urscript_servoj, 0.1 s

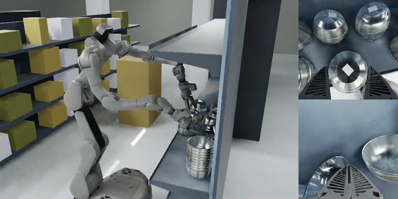R joints -38 5 -11 -86 35 -30 -27, 748 -80 100, 86 8 -51, -16 -89 -42, 3. L joints 13 66 43 -94 -86 64 16, 582 362 69, 38 -8 -92, -21 -98 0, 119. Base. Camera 945 -1666 898, -32 88 -34, 94 34 0
servoj([-0.6633, 0.0856, -0.1949, -1.4992, 0.6160, -0.5215, -0.4767]) # right
rq_move(249) # right
servoj([0.2234, 1.1557, 0.7552, -1.6328, -1.5027, 1.1117, 0.2878]) # left
rq_move(3) # left
set_base([0.000, 0.000, 0.0000])

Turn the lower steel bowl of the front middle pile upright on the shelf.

servoj([-0.6633, 0.0847, -0.1972, -1.4770, 0.6109, -0.5021, -0.4644]) # right
rq_move(255) # right
servoj([0.2272, 1.1403, 0.7712, -1.6123, -1.4712, 1.0921, 0.2669]) # left
rq_move(0) # left
set_base([0.000, 0.000, 0.0004])
